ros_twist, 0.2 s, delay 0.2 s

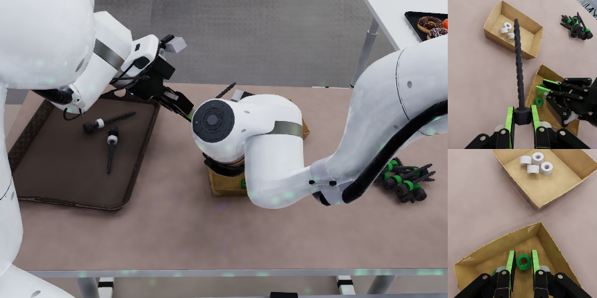R 458 56 20, 56 -26 -79, -41 -91 1, 26. L 515 169 97, 0 -74 -67, -78 -42 47, 25. Camera -256 197 709, 73 -10 -67, -7 -99 8

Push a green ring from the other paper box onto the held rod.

right_twist: {linear: {x: 0.001, y: 0.002, z: 0.050}, angular: {x: 0.00, y: 0.00, z: 0.00}}
right_gripper: {position: 0.000}
left_twist: {linear: {x: 0.000, y: 0.000, z: 0.000}, angular: {x: 0.00, y: 0.00, z: 0.00}}
left_gripper: {position: 0.000}
